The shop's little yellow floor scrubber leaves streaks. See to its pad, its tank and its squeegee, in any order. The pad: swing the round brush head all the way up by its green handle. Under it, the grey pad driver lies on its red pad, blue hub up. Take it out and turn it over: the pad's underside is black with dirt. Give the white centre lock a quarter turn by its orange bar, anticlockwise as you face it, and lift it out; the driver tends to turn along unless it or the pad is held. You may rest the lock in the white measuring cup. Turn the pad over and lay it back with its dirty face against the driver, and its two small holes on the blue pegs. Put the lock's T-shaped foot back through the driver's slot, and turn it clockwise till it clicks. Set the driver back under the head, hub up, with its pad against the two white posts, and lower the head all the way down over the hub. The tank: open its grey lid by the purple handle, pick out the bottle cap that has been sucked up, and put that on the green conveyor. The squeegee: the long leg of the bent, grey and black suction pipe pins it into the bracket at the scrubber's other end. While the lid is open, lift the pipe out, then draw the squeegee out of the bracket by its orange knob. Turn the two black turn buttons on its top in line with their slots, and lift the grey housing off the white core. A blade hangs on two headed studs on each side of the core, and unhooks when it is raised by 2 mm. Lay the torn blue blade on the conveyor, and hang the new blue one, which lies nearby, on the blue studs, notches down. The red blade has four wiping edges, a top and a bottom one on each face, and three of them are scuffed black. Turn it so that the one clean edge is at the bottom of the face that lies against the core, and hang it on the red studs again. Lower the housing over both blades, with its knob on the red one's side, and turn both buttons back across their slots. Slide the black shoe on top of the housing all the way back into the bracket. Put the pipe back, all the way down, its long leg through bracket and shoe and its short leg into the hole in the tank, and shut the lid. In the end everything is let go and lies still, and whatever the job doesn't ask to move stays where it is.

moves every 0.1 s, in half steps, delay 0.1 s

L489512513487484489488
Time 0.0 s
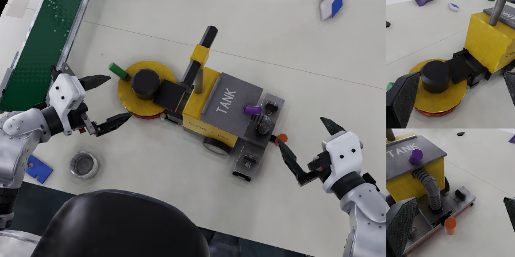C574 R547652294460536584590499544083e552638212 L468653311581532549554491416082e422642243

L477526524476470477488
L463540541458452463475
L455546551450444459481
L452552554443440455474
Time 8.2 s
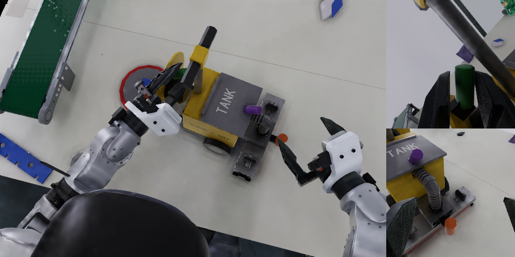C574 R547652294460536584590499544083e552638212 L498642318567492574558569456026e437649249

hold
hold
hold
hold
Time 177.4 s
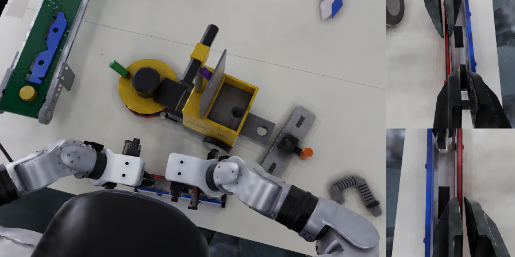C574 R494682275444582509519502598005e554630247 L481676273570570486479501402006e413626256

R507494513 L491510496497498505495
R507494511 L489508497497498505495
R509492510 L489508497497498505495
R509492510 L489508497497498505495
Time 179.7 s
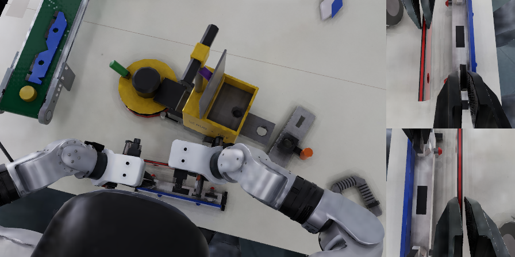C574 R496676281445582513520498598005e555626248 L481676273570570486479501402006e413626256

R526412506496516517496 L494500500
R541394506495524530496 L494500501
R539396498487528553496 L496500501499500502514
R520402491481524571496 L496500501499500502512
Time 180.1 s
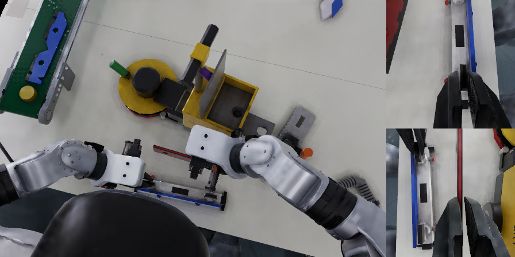C574 R503660282436574518533506594005e561621242 L480677272569571485480499402008e413625256

R505422488485520585496 L486478503500500502508
R503438489487518586496 L483452506
R502456483491518587496 L493440504494492483500
R504460484495520586496 L515438500488484468500
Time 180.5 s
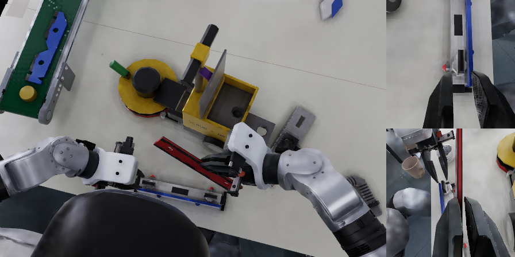C574 R503651278409537520533534588005e563624228 L476673273567573485482497402017e411622254

R508466482500526587496 L532440498479472450500
R513470478499530585496e459562428 L538440503475462442500
R521472476500536581496 L541436500472456433500
R527472475499538577496 L541432498472454431500
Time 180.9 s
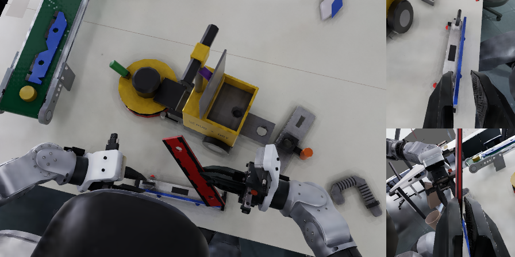C574 R503646273407488536525552582005e557633216 L481665270588547490499482402017e410622247

R527476477498538565496 L536430497471454429505
R525478477496536557496 L531430494469454429505
R516486483496522534496 L526432489469456429500
R508494492498510515496 L522434482469456429500
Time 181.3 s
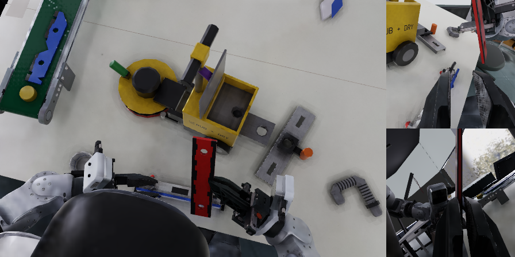C574 R507642270424462552523560577005e550638207 L486656268599513509513463408021e411627237

R501500496 L516440481474462439500
R499502494 L512448481476468446500
R499502494495498505496 L507466488487482466500
R499502494495498505496 L504482493494492483500
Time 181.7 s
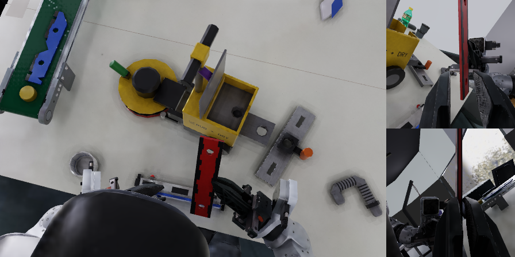C574 R508642270426459554523560577005e549638206 L489646265592481533517443420021e416632225

R499502494 L501492496499498494500
R497504495 L503494495
R497504495 L503494495
L503494495
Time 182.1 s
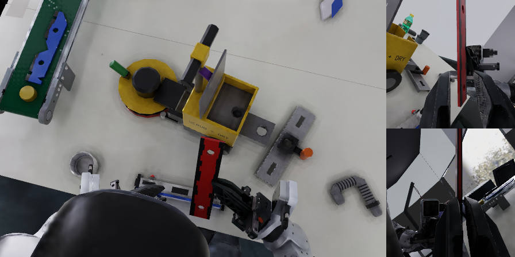C574 R508642270427459554522561576005e549638205 L489646265592480533517443420021e417633224

L501496496
L501496498
L500496500
hold
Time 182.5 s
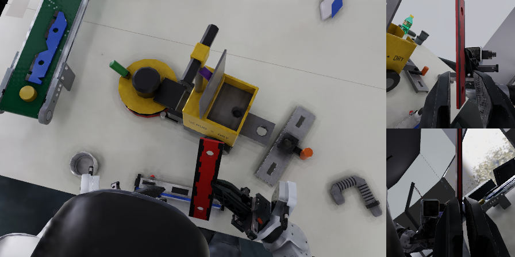C574 R507642269427459554521562576005e549638205 L489646265592479534516442420021e418634224

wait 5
L512498507498510492500
L524496512496522485500
L533498516493528479500
L533504516491530480500
L533504516491528482500
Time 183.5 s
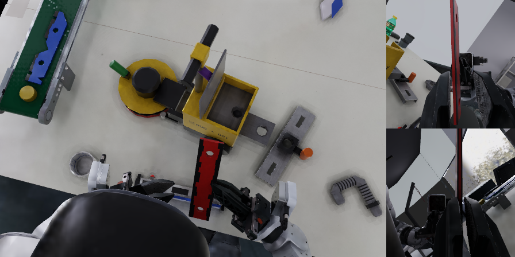C574 R507642269427459554521562576005e549638205 L494643267592467521497441419021e420639231

L529504515492526484500
L521506509491518490500
L517504508494512493500
L516500506497506497500
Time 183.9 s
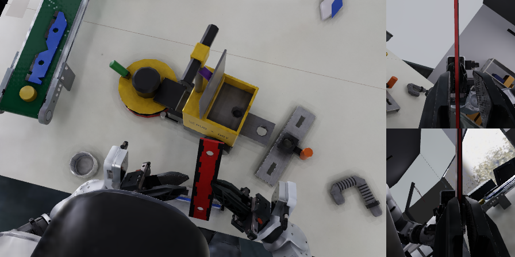C574 R507642269427459554521562576005e549638205 L498643269591460511482439423021e424643237

L518498506498504499500
L512500505
L512500505
L514496507
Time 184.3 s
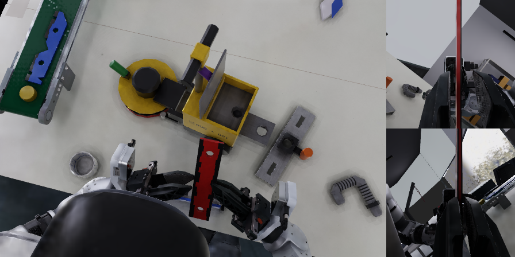C574 R507642269427459554521562576005e549638205 L500643269591459509480438424021e425644238

L518494506
L513494503
L509496502
L505498503
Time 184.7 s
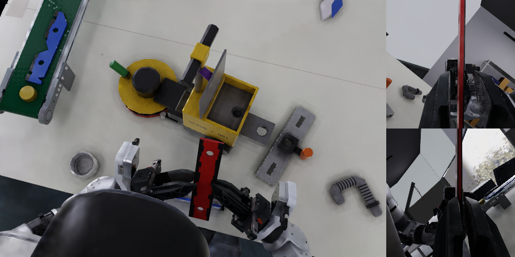C574 R507642269427459554521562576005e549638205 L502642270591459510480437425021e426645239

L505498503504502499479
L504498501504502499479
L502500501502502501491
hold
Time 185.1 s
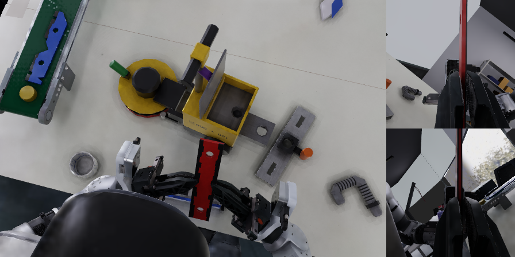C574 R507642269427458554521561576005e549638205 L502642270591459510480438424004e427645239

hold
hold
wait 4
R500500502500500500518
R500500502500500500518
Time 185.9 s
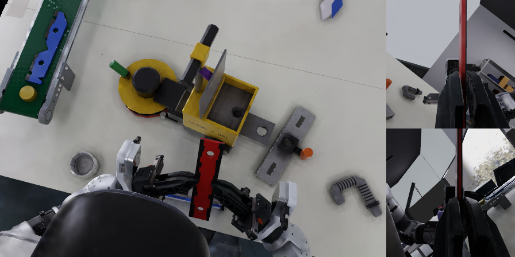C574 R507642269427459554521562575008e549638205 L503642270591460509480438424004e426645240

R502498500502500500513
hold
hold
hold
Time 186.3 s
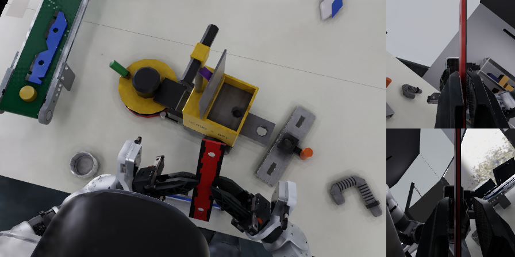C574 R507642269427459554521562575021e549638205 L503642270591460508480438424004e426645240

hold
R519510487 L488492509489514505497
R537520474 L475486517478530510497
R537520474510500489500 L461478526463548518497
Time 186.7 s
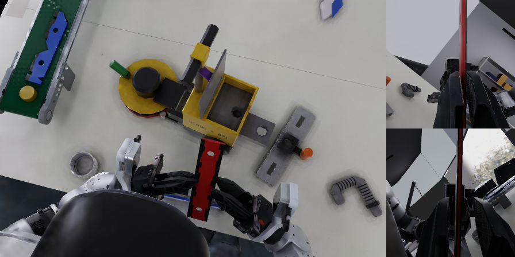C574 R509643268426459553521561576021e549638205 L501642271592462505478436426004e425643243

R529508482520500482500 L455470532454556520497
R508494492541498465500 L449466536448560522497
R493486498555494451500 L446468541446560522497
R484480502566494442500 L450474540450552521497
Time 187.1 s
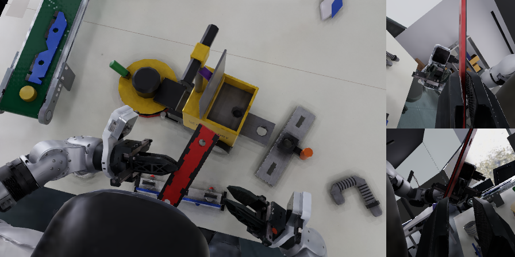C574 R512643265419462544529540587021e551637206 L493636276593474475465416458004e419631260

R482478503569492439500 L453482535454544520497
R480474503571492438500 L469490523469522514497
R481474505571494438500 L482498517484506508497
R481474505571494438500 L492498510e501508496
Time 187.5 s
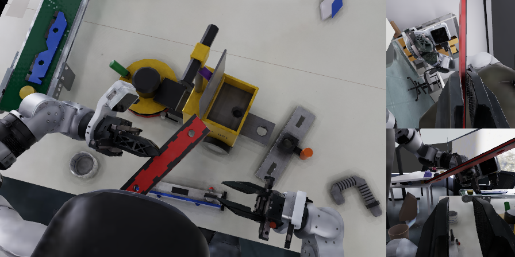C574 R509640266406481527529491595021e554636210 L488634279589476461467407483004e421626269

R481474507571494438500 L495496514e503510495
R484474508573492438500 L497494513
R484474508571492440500 L498494515504496501497
R484474508571492440500 L499494511
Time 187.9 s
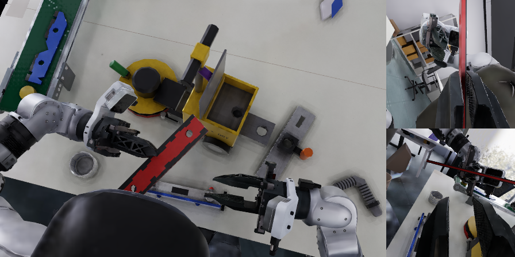C574 R507637267402505519514449585021e557633214 L487634280589475462467407484004e421627268

R484472508571494440500 L498496509
R484472510573494440500 L499498504
R485472512571494440500
R487472514572494442500
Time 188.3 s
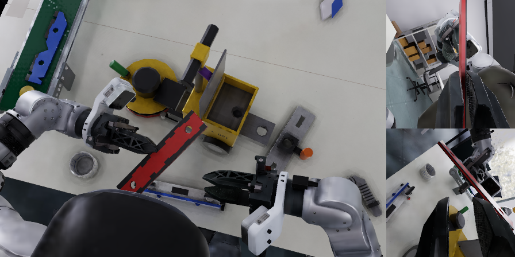C574 R504633268408532521485418556021e561629218 L487634281590476462468407483004e422627269

R487472514570494443500
R489476513563496449500
R491478513555498455500
R496486509532500473500 Le503510495
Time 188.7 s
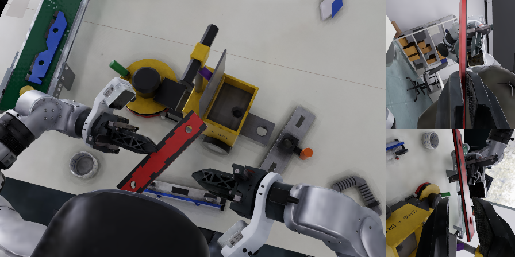C574 R501628269420550533453414518021e563625223 L487634281589476462468407483004e422627269

R500492506514502488500 Le503510495
R501498506
R502496508
R502496508
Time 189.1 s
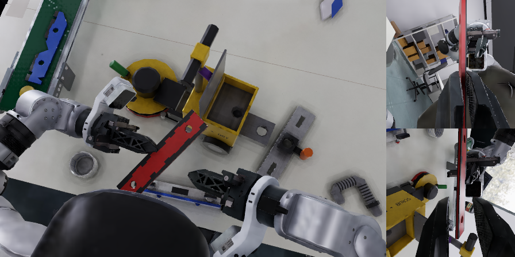C574 R501627270425554538445417509021e564623224 L487633281589476462467407482004e422628268

R503498505
R503500503
hold
hold
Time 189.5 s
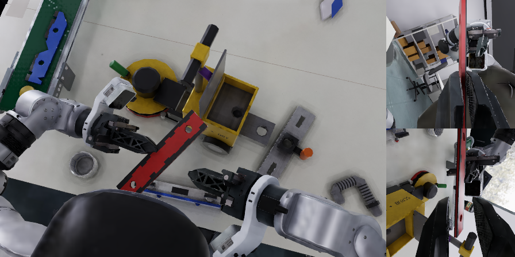C574 R501627270425554539445417509021e564623225 L487633281589476462467407483004e422628268

hold
hold
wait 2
R489508507511496510500
R478516512519490518500
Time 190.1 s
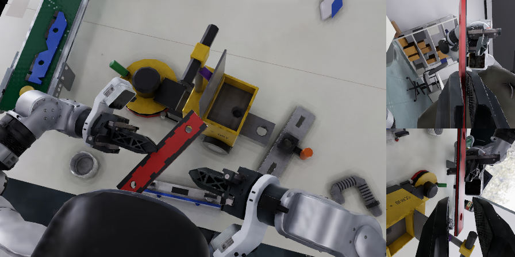C574 R500627271424551539447415509021e563626224 L487633281589476462468407483004e422628268

R470526514526486522500
R470530510526486520500
R469530508526486520500
R471528507525486516500
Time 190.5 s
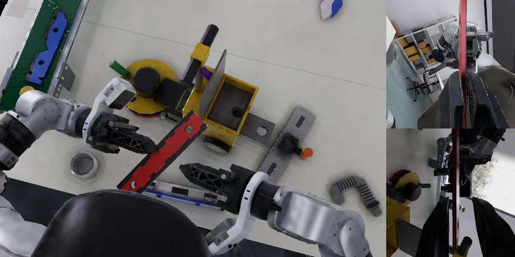C574 R496630274416535541460409495021e558634223 L487633281589476462468407483004e422628268

R476522504519488512500
R477516500512490505500
R477510498505492503500
R477506498505494503500
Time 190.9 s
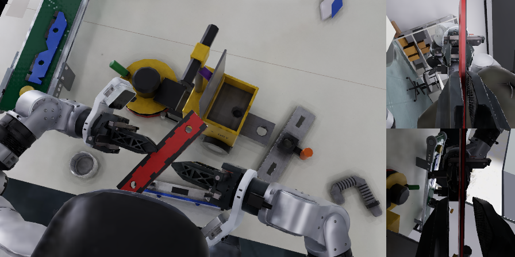C574 R493634275412525541466407484021e552640223 L487633281589476462468407483004e422628268

R483502496503494503500
R483502498502494501500
R479502499
R475500500
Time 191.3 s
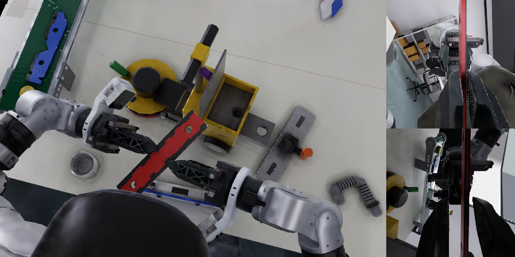C574 R491635276411524540467407483021e550642224 L487633281589476462468407483005e422628268

R481500497
R486498495
R490496494
R490496494502496501479
